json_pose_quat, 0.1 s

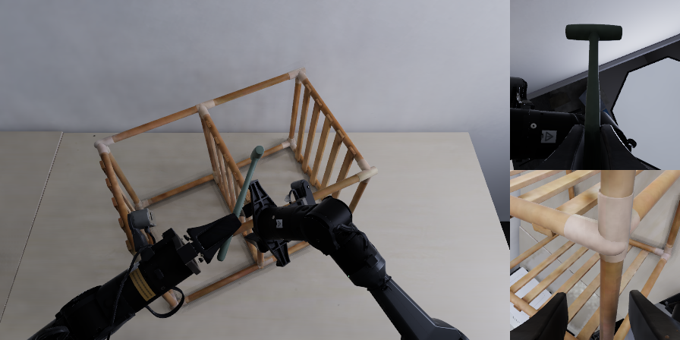R 264 35 362, 27 60 -76, -71 -41 -58, 43. L 188 47 539, 63 -78 9, -34 -17 93, 12. Camera -33 -13 1056, 52 5 -85, 7 -100 -1
{"right": {"position": [0.264, 0.035, 0.362], "rotation": [0.349, -0.839, 0.417, 0.011], "gripper": 0.043}, "left": {"position": [0.188, 0.047, 0.539], "rotation": [0.637, 0.668, 0.101, 0.372], "gripper": 0.012}}

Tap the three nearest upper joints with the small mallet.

{"right": {"position": [0.261, 0.041, 0.352], "rotation": [0.337, -0.836, 0.432, 0.026], "gripper": 0.044}, "left": {"position": [0.187, 0.047, 0.539], "gripper": 0.000}}
